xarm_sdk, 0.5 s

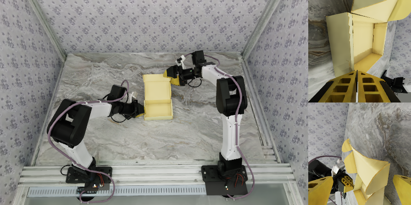R 466 -69 109, 7 91 -40, 25 -40 -88, 91. L 294 61 53, 12 -80 -59, 2 -59 81, 0. Camera -186 15 942, 52 -1 -86, -1 -100 0
right.set_servo_cartesian([466.1, -69.3, 109.0, -114.4, -14.7, 2.3])
right.set_gripper_position(835)
left.set_servo_cartesian([294.0, 60.6, 52.9, 126.1, -3.3, 6.4])
left.set_gripper_position(0)

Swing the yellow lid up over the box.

right.set_servo_cartesian([458.6, -52.5, 119.2, -115.3, -14.4, 1.6])
right.set_gripper_position(839)
left.set_servo_cartesian([294.0, 60.5, 53.1, 126.1, -3.3, 6.4])
